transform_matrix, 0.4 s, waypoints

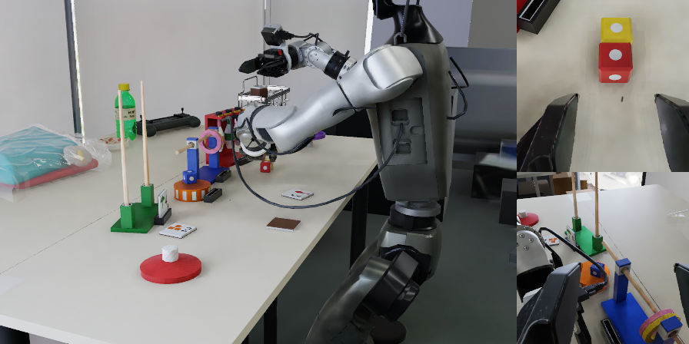R 356 -136 236, 38 92 -15, 93 -38 3, 53. L 316 -97 44, 14 -79 -59, -98 -18 0, 44. Camera -159 1178 400, 34 -90 -27, -93 -35 0
right matrix: 0.025 0.926 0.376 0.356 0.148 -0.375 0.915 -0.136 0.989 0.033 -0.146 0.236; gripper: 0.053
left matrix: 0.105 -0.984 0.143 0.316 -0.583 -0.178 -0.793 -0.097 0.805 0.000 -0.593 0.044; gripper: 0.044

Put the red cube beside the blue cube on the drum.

right matrix: 0.025 0.927 0.375 0.356 0.146 -0.374 0.916 -0.136 0.989 0.032 -0.145 0.236
left matrix: 0.105 -0.984 0.141 0.323 -0.584 -0.176 -0.793 -0.138 0.805 0.001 -0.593 0.014
